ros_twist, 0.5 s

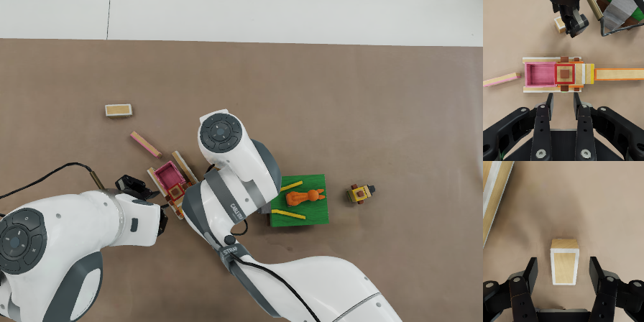R 569 17 36, 0 -1 -100, 90 -43 0, 61. L 464 168 175, 15 -22 -97, -82 -58 1, 33. Camera 452 1 864, 15 -2 -99, 0 -100 2

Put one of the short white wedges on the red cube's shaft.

right_twist: {linear: {x: 0.000, y: 0.001, z: -0.017}, angular: {x: 0.00, y: 0.00, z: 0.00}}
right_gripper: {position: 0.061}
left_twist: {linear: {x: 0.004, y: -0.005, z: -0.027}, angular: {x: 0.00, y: 0.00, z: 0.00}}
left_gripper: {position: 0.033}
